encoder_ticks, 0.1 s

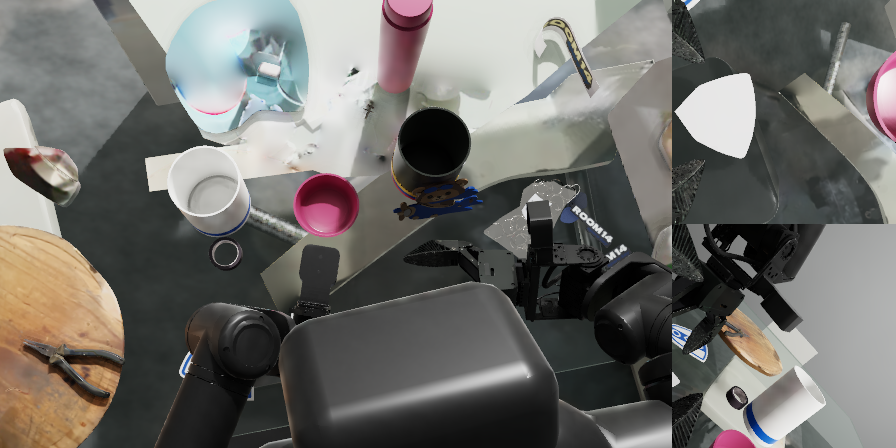R joints 3 -49 54 -87 -60 -14 49, 226 -58 162, 19 98 -10, 74 -21 -64, 94. L joints 9 13 -30 -108 65 75 62, 183 58 25, 11 -3 -99, -33 -94 -1, 85. Camera 94 40 1275, 20 -4 -98, -18 -98 0
2078,1491,2659,1061,1370,1884,2607,94,2147,2201,1705,824,2789,2903,2757,85

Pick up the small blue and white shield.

2031,1517,2663,1109,1358,1925,2685,95,2104,2197,1693,877,2841,2922,2792,85
